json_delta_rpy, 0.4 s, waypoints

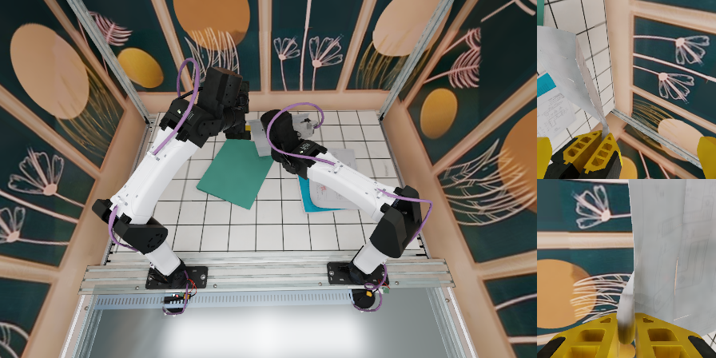R 420 -48 320, 96 -3 -27, -27 -8 -96, 8. L 389 52 381, 76 -31 -57, 59 -1 80, 93. Camera -106 -2 845, 50 -1 -87, -2 -100 0

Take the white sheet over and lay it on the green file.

{"right": {"position": {"x": -1.1, "y": 3.5, "z": 30.3}, "rotation": {"roll": 3.2, "pitch": -3.8, "yaw": 0.4}, "grip": 0.00}, "left": {"position": {"x": 0.0, "y": -0.3, "z": 0.4}, "rotation": {"roll": -0.1, "pitch": 0.0, "yaw": -0.1}}}
